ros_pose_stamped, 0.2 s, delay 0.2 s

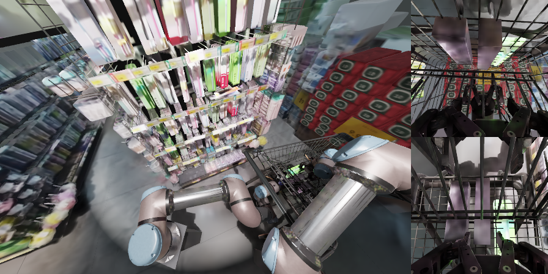R 597 -530 567, -5 9 -100, 85 53 0, 56. L 537 -441 621, 53 -84 -8, 84 54 0, 88. Camera 106 19 1564, 59 25 -77, 24 -96 -13
right_pose: {position: {x: 0.5972, y: -0.5296, z: 0.5673}, orientation: {x: -0.483, y: -0.874, z: -0.025, w: 0.043}}
right_gripper: {position: 0.0555}
left_pose: {position: {x: 0.5371, y: -0.4409, z: 0.6212}, orientation: {x: 0.353, y: 0.646, z: -0.327, w: 0.593}}
left_gripper: {position: 0.0876}

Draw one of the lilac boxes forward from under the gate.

right_pose: {position: {x: 0.5970, y: -0.5294, z: 0.5614}, orientation: {x: -0.482, y: -0.875, z: -0.026, w: 0.042}}
right_gripper: {position: 0.0560}
left_pose: {position: {x: 0.5372, y: -0.4410, z: 0.6214}, orientation: {x: 0.353, y: 0.646, z: -0.327, w: 0.593}}
